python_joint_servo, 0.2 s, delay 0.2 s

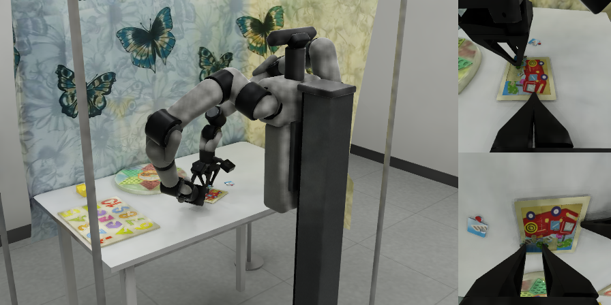R joints -71 9 -97 -80 -39 -30 -50, 344 58 29, 0 0 -100, -29 96 0, 27. L joints -23 76 -74 -111 22 -20 -14, 281 127 16, 31 -79 -53, -94 -35 -3, 0. Camera -1113 1165 818, 72 -60 -34, -64 -77 0
right.servo_j([-1.245, 0.151, -1.688, -1.389, -0.672, -0.528, -0.869])
right.gripper.move(0.027)
left.servo_j([-0.406, 1.332, -1.283, -1.931, 0.384, -0.352, -0.246])
left.gripper.move(0.000)

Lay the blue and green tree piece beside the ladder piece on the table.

right.servo_j([-1.282, 0.362, -1.752, -1.533, -0.615, -0.379, -0.839])
right.gripper.move(0.022)
left.servo_j([-0.397, 1.329, -1.294, -1.917, 0.376, -0.318, -0.251])
